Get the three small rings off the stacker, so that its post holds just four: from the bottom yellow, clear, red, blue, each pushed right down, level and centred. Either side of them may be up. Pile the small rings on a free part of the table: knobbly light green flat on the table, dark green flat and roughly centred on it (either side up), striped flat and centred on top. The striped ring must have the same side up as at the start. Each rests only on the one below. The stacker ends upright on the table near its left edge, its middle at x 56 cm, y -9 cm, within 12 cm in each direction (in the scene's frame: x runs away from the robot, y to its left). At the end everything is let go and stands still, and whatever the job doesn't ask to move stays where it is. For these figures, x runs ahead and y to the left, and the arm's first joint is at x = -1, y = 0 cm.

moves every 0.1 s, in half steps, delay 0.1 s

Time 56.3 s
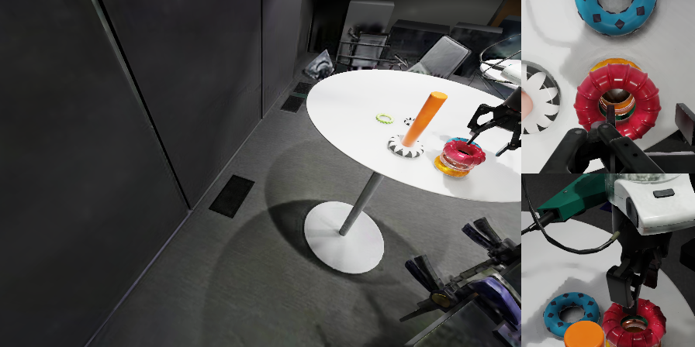C547 R650592360499600500569500427061e664443280

R499524485
R497524486
R498522488
R499522490
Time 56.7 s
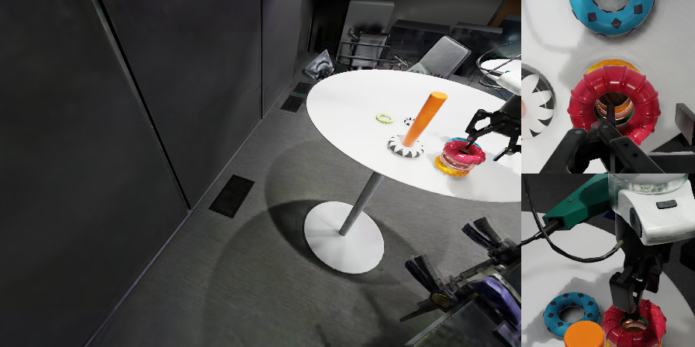C547 R650595359500600500568500427061e665444282

R499522492
R499522492
R500518494
R501512496
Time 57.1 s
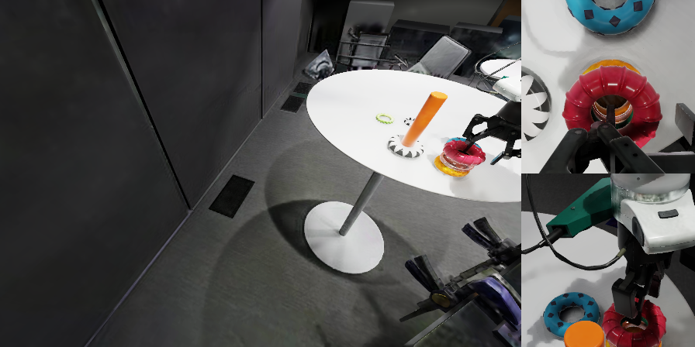C547 R650598358500600500568500427061e666445284

R499506498
hold
hold
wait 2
R501502497500500500460
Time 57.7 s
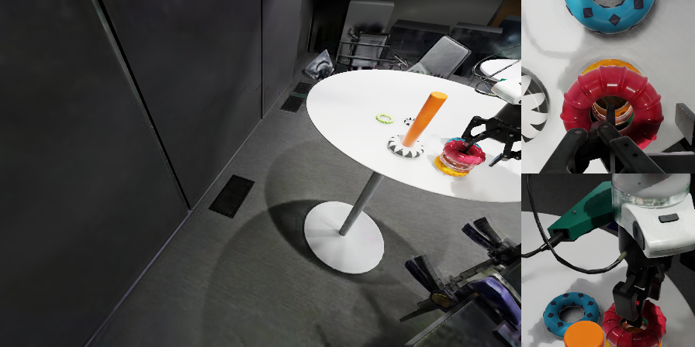C547 R650599358500600500568500427061e666446285

R501502497500500500460
R499502498500500500460
R499500498500500500460
R501486496500500500462
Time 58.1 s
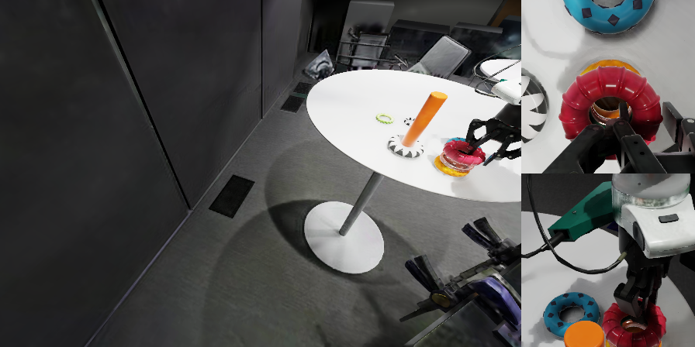C547 R650599358500600500568500427033e666446285

R501470491500500500472
R522454508500500500473
R544442523500500500473
R547446520
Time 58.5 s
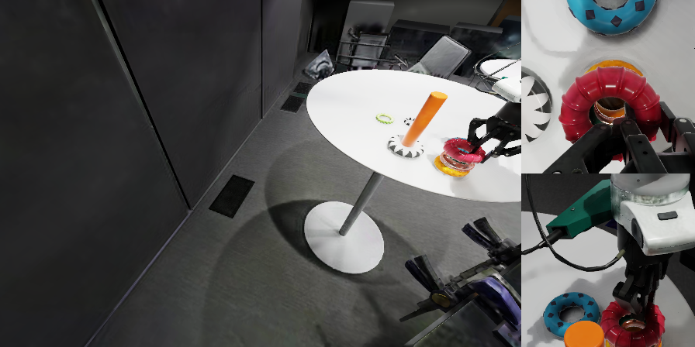C547 R651597359500600501568501427028e666446284

R559460531
R560474539494496500490
R563484549494496502490
R565498556493498504490
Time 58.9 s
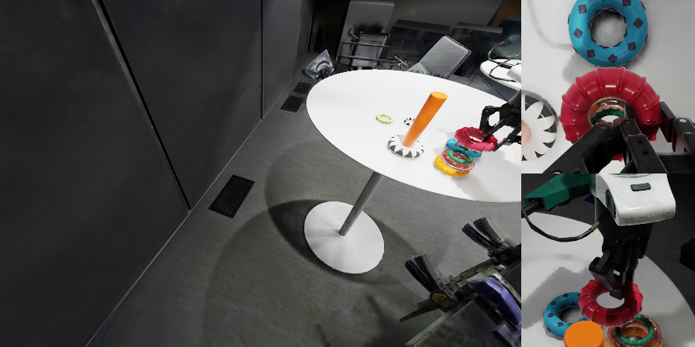C547 R659592366502600503568501426028e667445283

R566512558493498504490
R552518548493496504490
R540528537493496504490
R531534530493494504490
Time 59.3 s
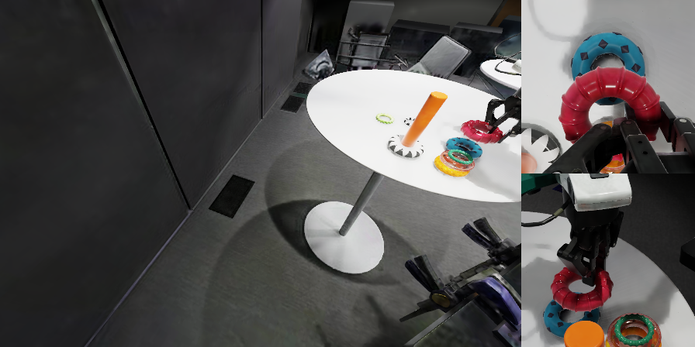C547 R668592373502600503567501425027e671448286

R519526519492494503490
R515528512494494502490
R510526509494494500490
R509524508496494499490
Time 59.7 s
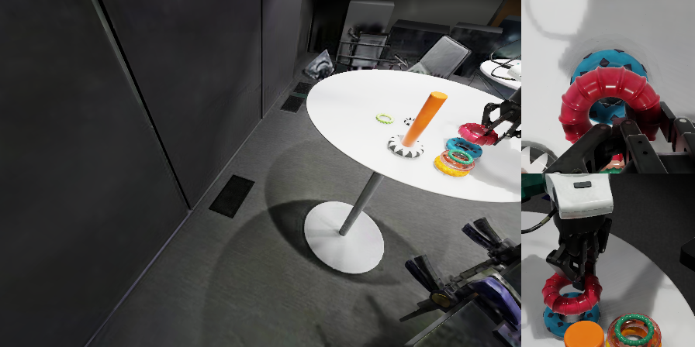C547 R672597377500600502566502425027e675453290

R506516506496494499490
R506514506496494501490
R506514504
R506514504
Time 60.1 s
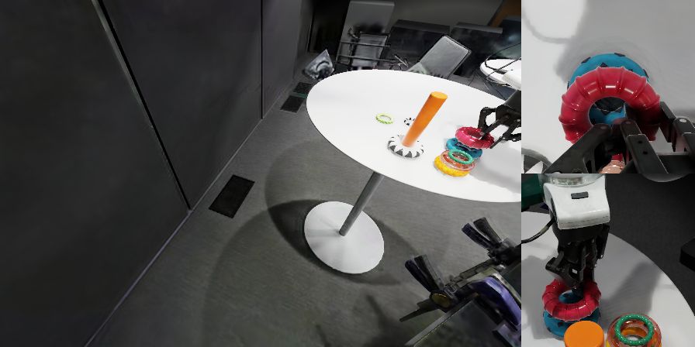C547 R672601377500600501567501426027e676455292

R506516504
R504516505
R502512506
R501506508
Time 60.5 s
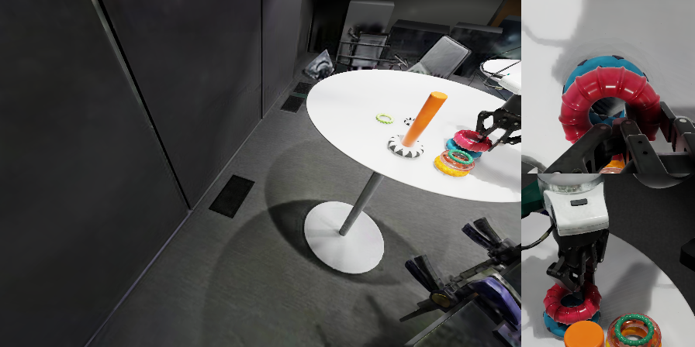C547 R673604377500600500567500426027e677457294

R501500508
R503496508
R502494506
R502494506
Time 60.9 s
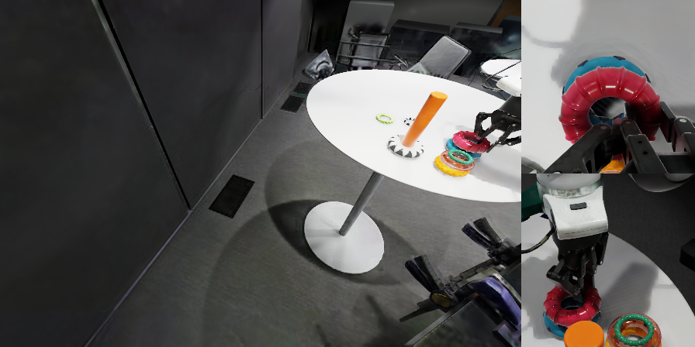C547 R672604378499600499568500426027e678458295

R501496504
R501496502
hold
hold
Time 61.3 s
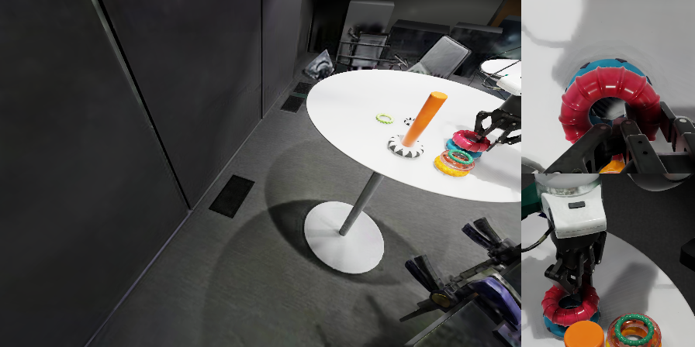C547 R673604378500600500568500427027e678458295

hold
hold
R501502502
R501504504
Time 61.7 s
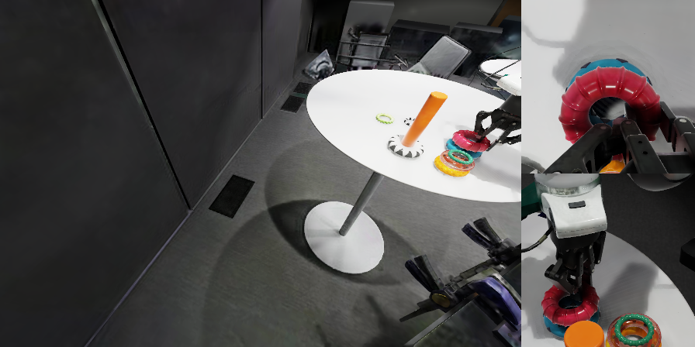C547 R673604378500600500569500427027e678458295

R501504504500502500530
R501504504500502500530
R499506503500502500530
R499506503500502500521
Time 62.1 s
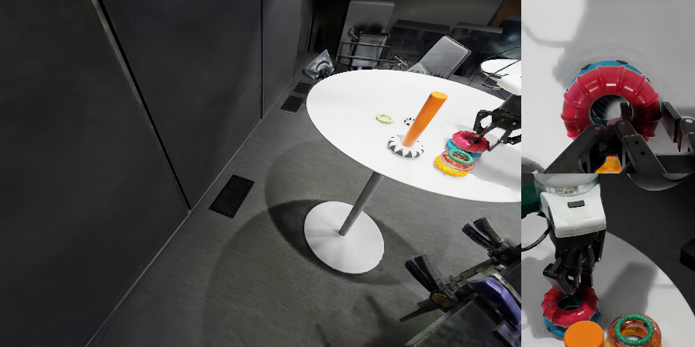C547 R673604379500600500569500427041e678458295

R497490499500502500512
R496474495
R484444482
R468416468
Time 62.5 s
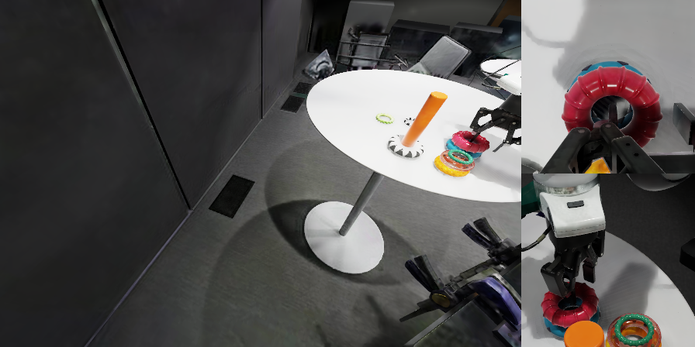C547 R673604379500600500569500428057e677458295

R444422451498502501510
R428440431496500499510
R421464421493500498508
R416480419493502498507
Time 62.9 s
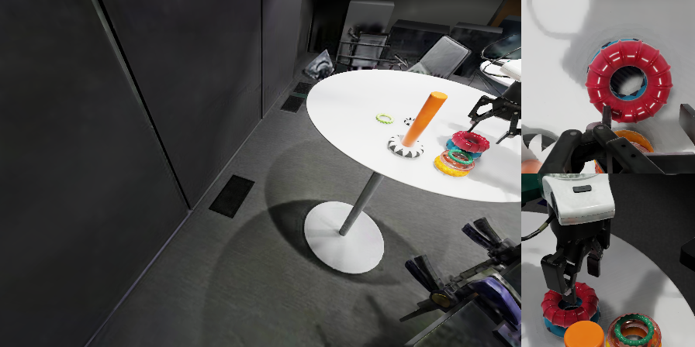C547 R666596379499600503569503428068e674452291

R415486423495506497507
R420486432497508499505
R430494441499508498500
R443502450501508497500
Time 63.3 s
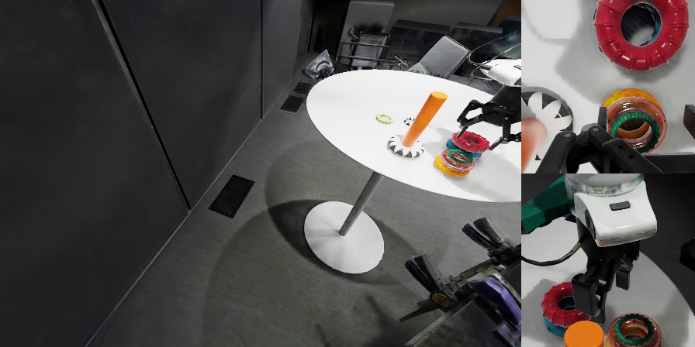C547 R652595370499600499571500429075e668448288

R461502460502508499500
R479512469501506497500
R494516477501506497500
R500520481501506497500
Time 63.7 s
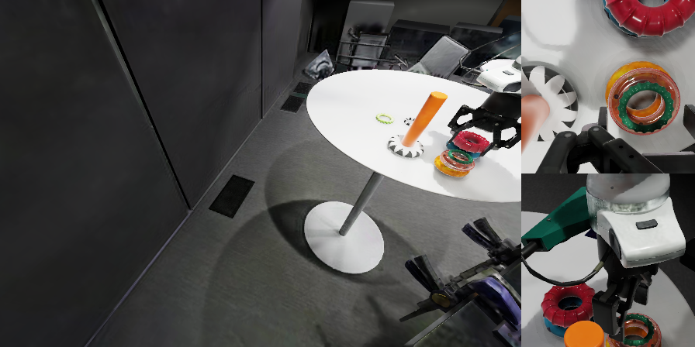C547 R645596366499600499570500429074e665448288

R499518485501506497500
R498520488
R499522490
R499522492
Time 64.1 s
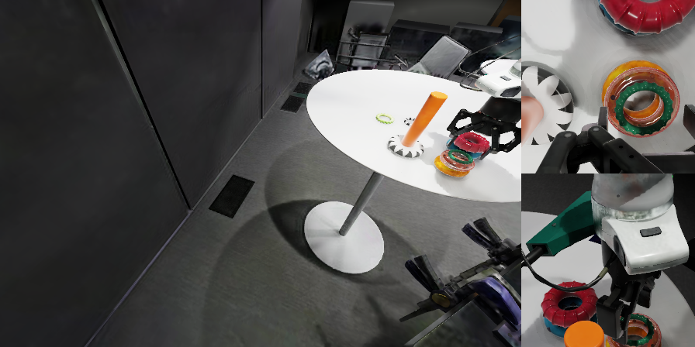C547 R645599365499600499570500428074e665448289

R499524492
R498524494
R499520496
R497512497
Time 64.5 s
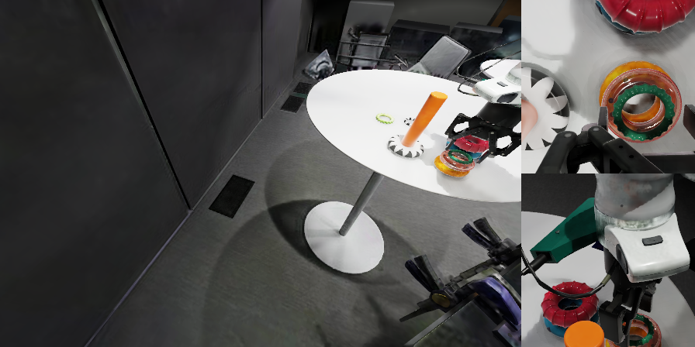C547 R645602364500600499570500428074e665450291

R497506499
hold
hold
hold
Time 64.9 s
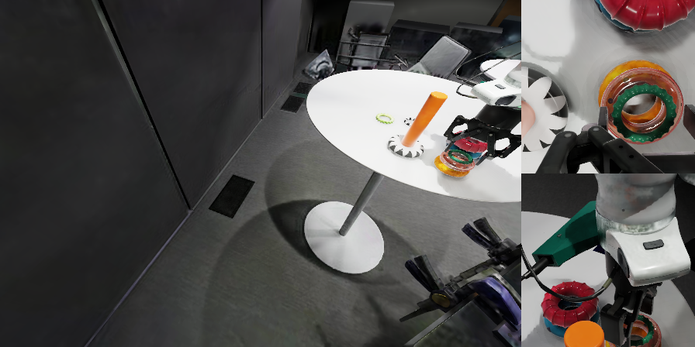C547 R645603364499600499569500428074e665450292

hold
hold
hold
hold
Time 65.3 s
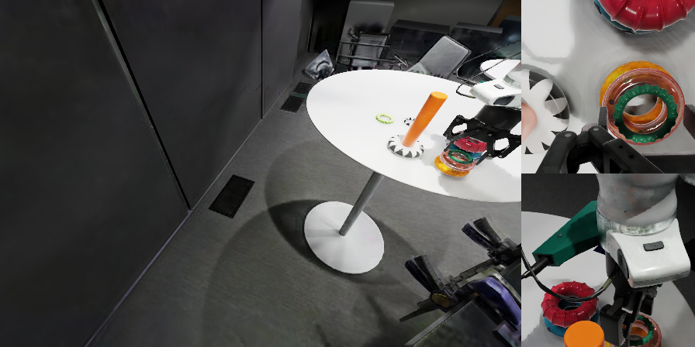C547 R645603364500600500568500427074e665450292

hold
hold
hold
R499500498500498500460
R499502498500498500460
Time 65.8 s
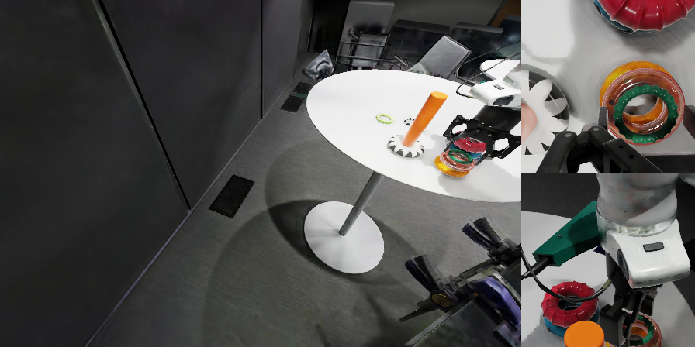C547 R645603364500600500568500427073e665450292

R499502498500500500460
R501504496500500500460
R500486494500500500460
R501468489500500500460
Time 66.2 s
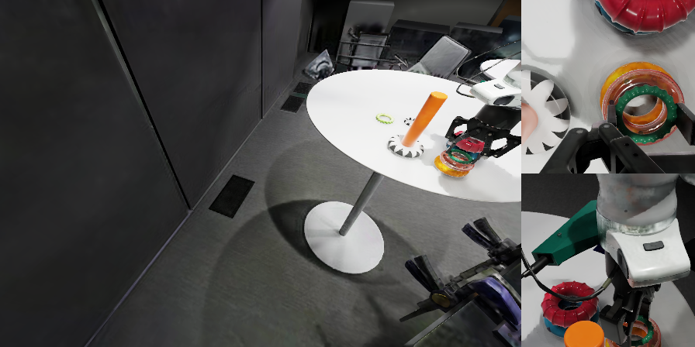C547 R645603364500600500568500427060e665450292

R503446520500500500460
R506426551
R509434577
R510450592
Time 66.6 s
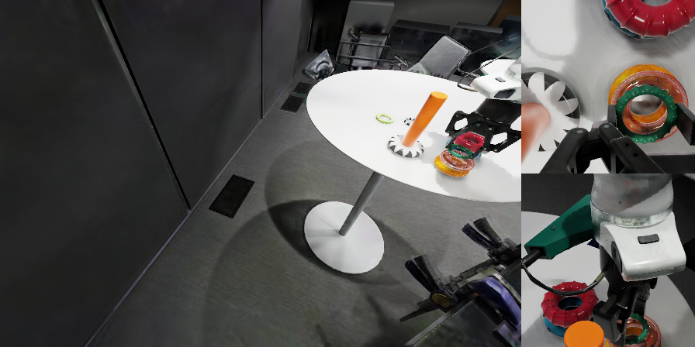C547 R645598368500600502568501426060e665449291

R505472595494498502490
R498488575493498504490
R484500577491496505490
R477504584491496505490
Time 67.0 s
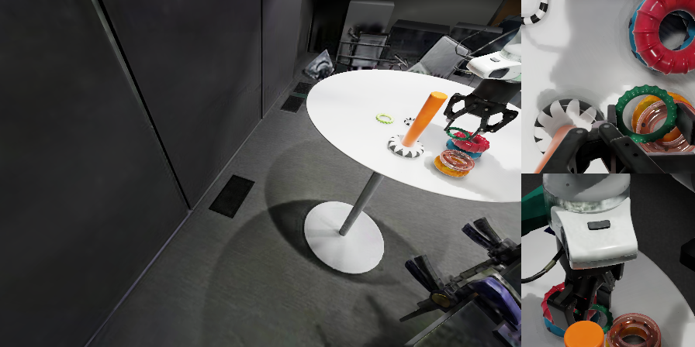C547 R647594380502600503567501426060e665451293

R475502595493496504490
R481498580493498504490
R477498582493498504490
R473496583492498503490
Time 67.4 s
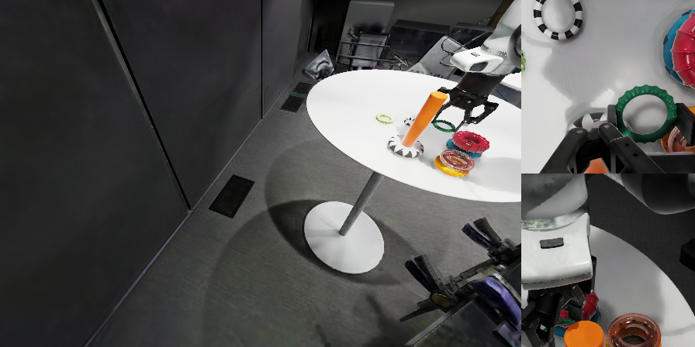C547 R643594392501600503568501426060e665457300

R466494594492498503490
R471494577494498502490
R465494577495498504490
R461494578493498504490
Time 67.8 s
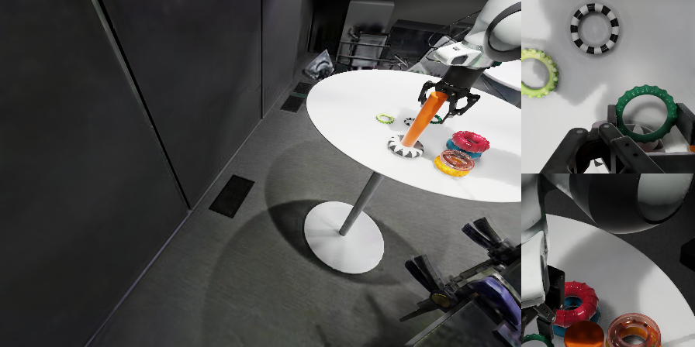C547 R639595403501600503568501427060e664464306

R455492587493500504490
R462490574493500504490
R455494574493500504490
R450494576493500504490
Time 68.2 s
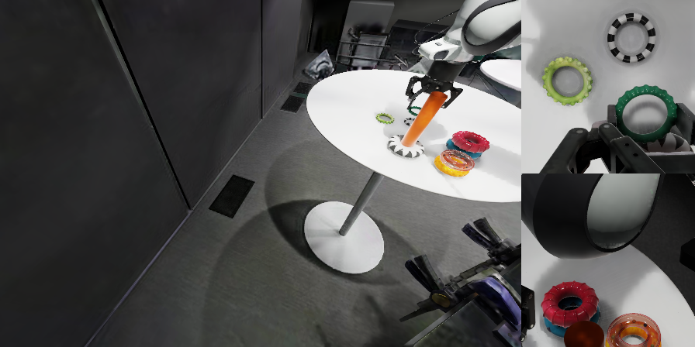C547 R634595413502600503569501427060e661471312

R444494584493500504490
R456494565493502504490
R458506558494502506490
R463516554494502506490
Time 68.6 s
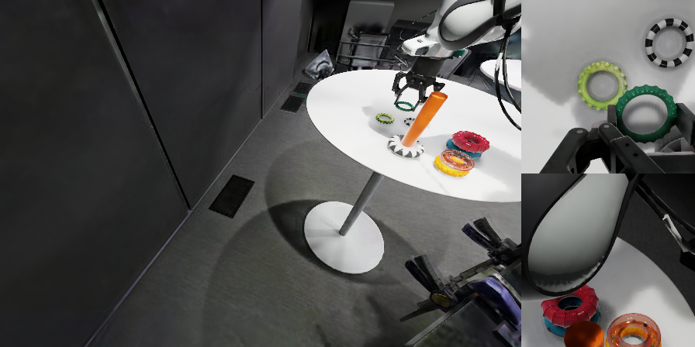C547 R627595423503600503569500428060e656480317

R470528548494502506490
R474536541494502506490
R482524527494502506490
R487522519494500506490
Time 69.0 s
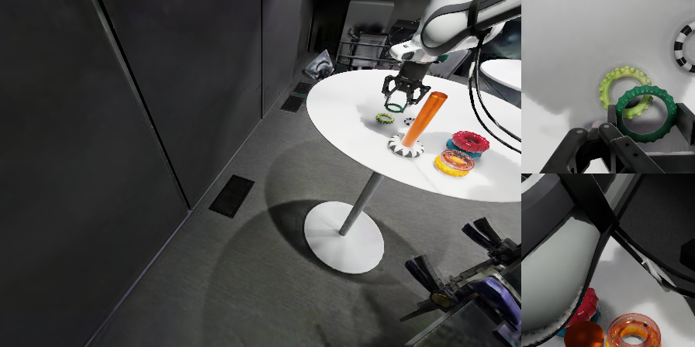C547 R623601428502600502569500427060e652488321

R494516515494500506490
R496512512495500504490
R497504509495500504490
R496502508495498504490
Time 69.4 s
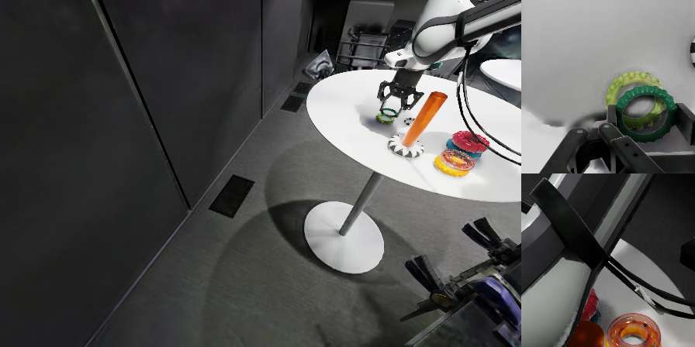C547 R622606430502600502568500427060e651493322

R498500507496498506490
R498500507496498506490
R500502506496498506490
R498502507496498506490
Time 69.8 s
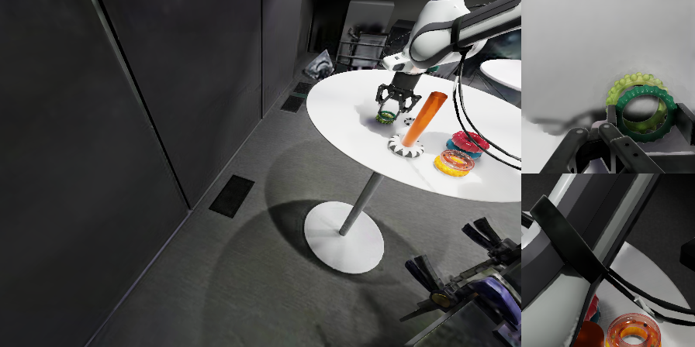C547 R622609430502600501568500427060e650496323

R499500509497498505490
R497496509
R497490509
R499490509
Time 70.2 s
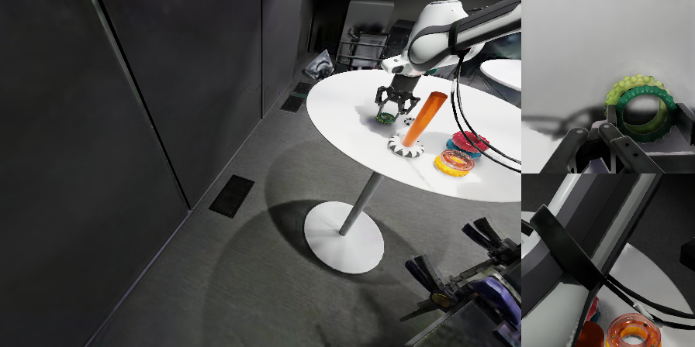C547 R622611429502600501568499426060e650497323

R498490507497498505490
R498490507497498505490
R498490507497498505490
R498492507497498505490
R497492503
R497494499
R497496497
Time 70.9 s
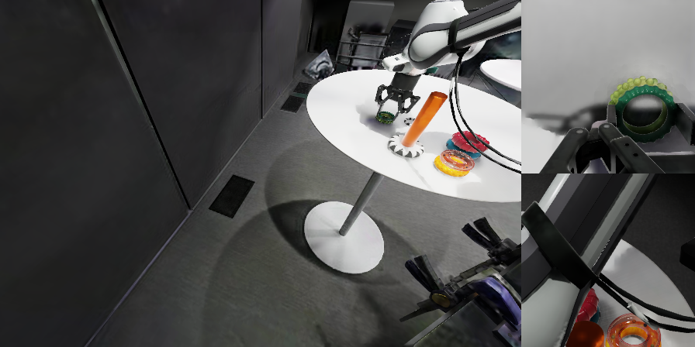C547 R622610431500600501568501427060e650498323

R499498496
hold
hold
hold
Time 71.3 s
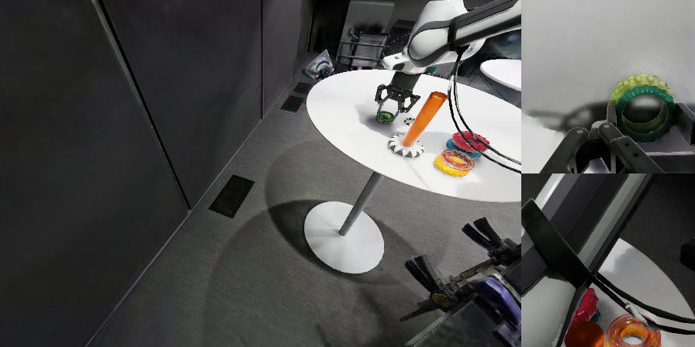C547 R621610431500600500568500427060e650498323

hold
R501502504
R503506509
R503506509500500500517
R501504508500500500517
R499502504500500500517
R499500503500500500511
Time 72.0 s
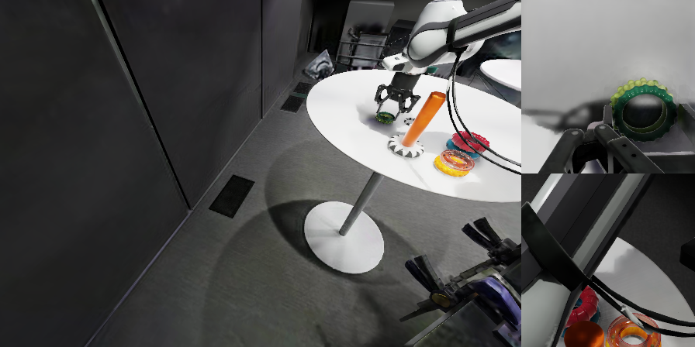C547 R622611431500600500568500427070e650500324

R499482498
R502464493
R526452483
R552442472
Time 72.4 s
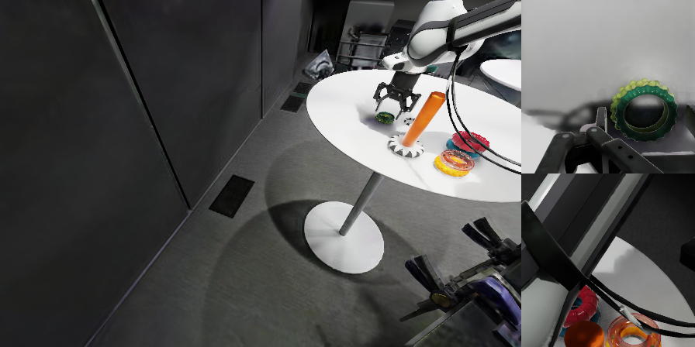C547 R622609432500600500568500427077e650499323

R566444463
R584458455
R592474452
R589486451
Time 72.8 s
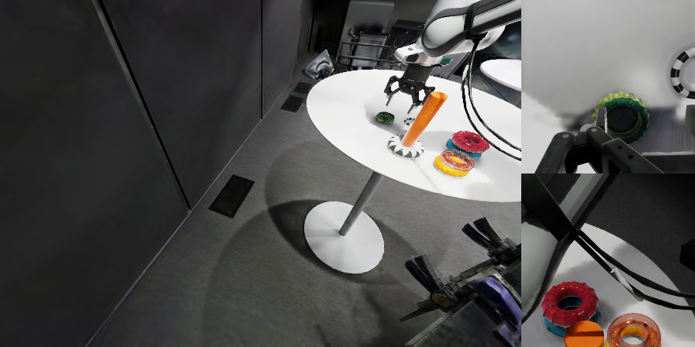C547 R630604432500600500568500427077e653494322

R576504456
R559516463
R534514470
R517520475
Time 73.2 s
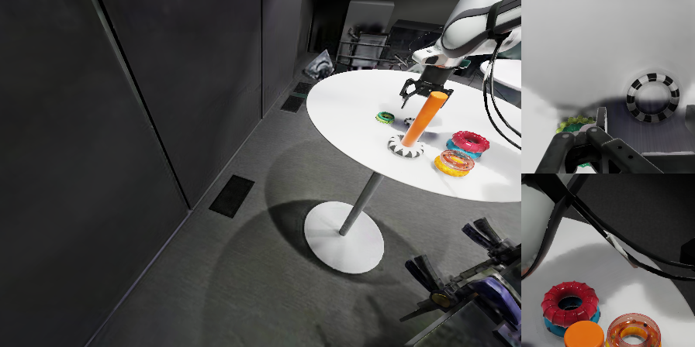C547 R644605427500600498568498426077e660490320

R506522481
R504522486
R503518491
R502518493
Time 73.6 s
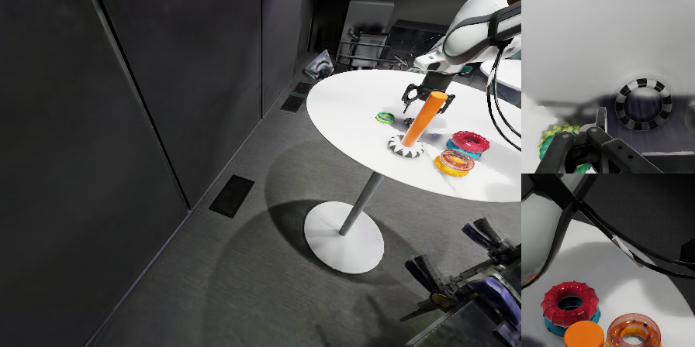C547 R646608425500600498568498427077e662490320

R499520496
R497522497
R497522497
R497524499
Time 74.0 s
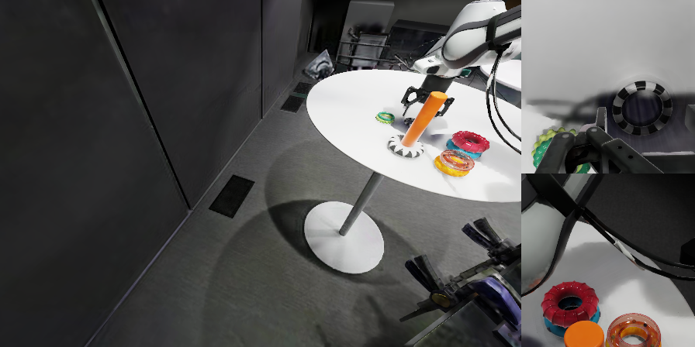C547 R646611424500600497568498427077e662491321

R498520501
R498514501506498500500
R499508503506498500500
R497504503506498500500
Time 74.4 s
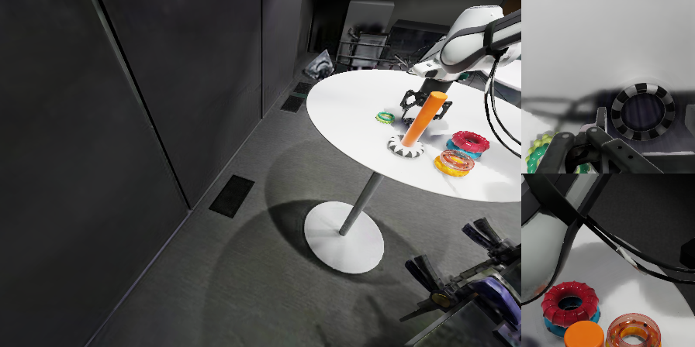C547 R646613424500600497568498426077e662492321

R497502503
R497502503
hold
R501502496
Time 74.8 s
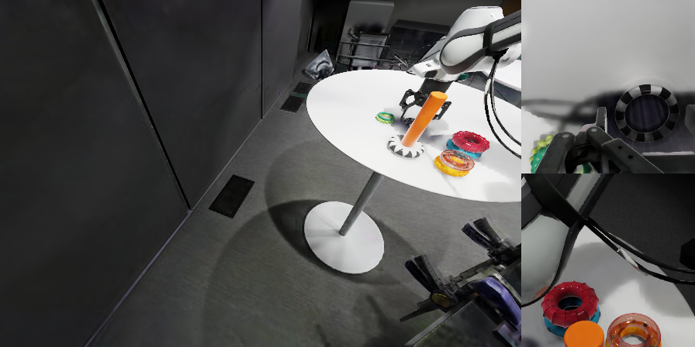C547 R646614425499600499568500427077e662492321

R503500495
R505496496
R506494498
R506492498
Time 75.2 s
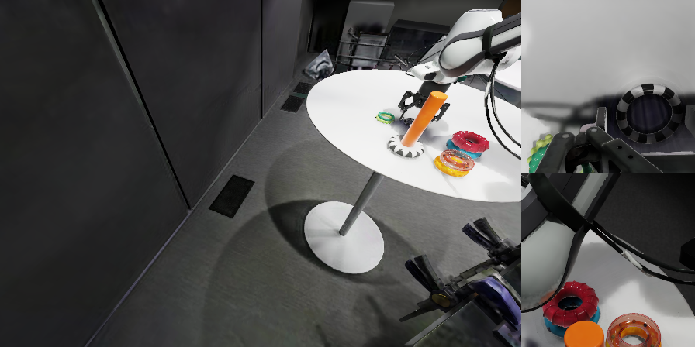C547 R645615425499600500569501427077e662492321

R505492496
R503494497
R501496497
hold
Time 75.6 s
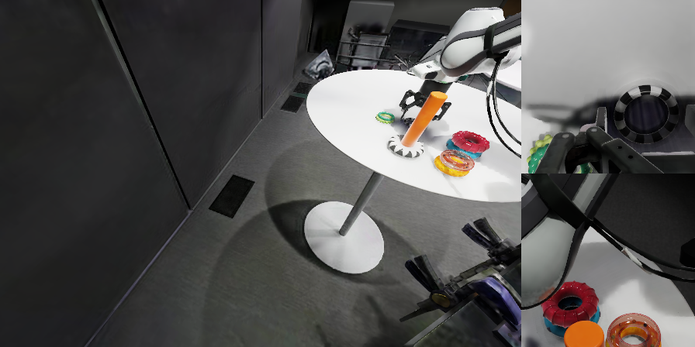C547 R646614425500600500569500427077e662492321

hold
hold
hold
R497500499500502500460
R498500501500502500460
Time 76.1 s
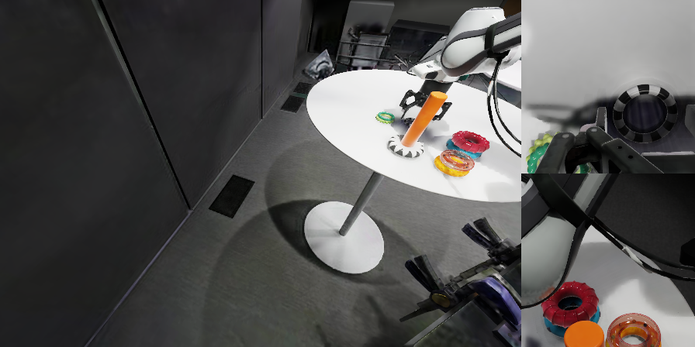C547 R646614424500600500569500427076e662491321

R498500501500502500460
R498500501500502500460
R497484497500500500460
R496466493500500500460
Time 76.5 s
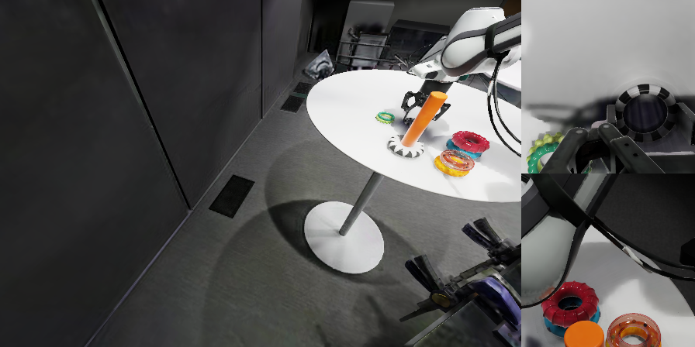C547 R646614424500600500568500427060e662491320

R470438498500500500460
R444414502
R423430509
R411454513
